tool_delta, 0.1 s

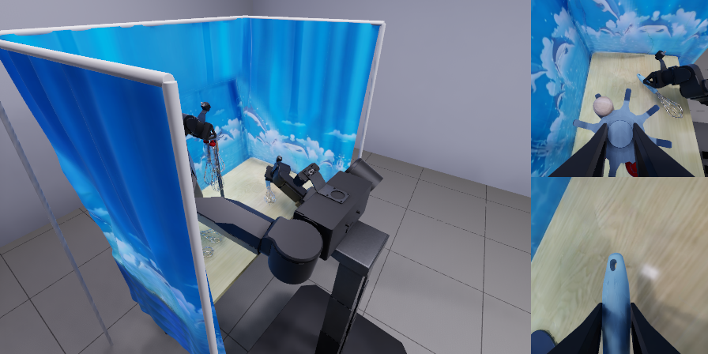R 17 794 1137, -37 75 55, 90 44 1, 26. L -224 465 992, 42 62 66, 85 0 -53, 25. Base. Camera 871, 0 56 83, 100 0 0

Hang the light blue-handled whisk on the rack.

R500473476515500491474 L500500500500500500495
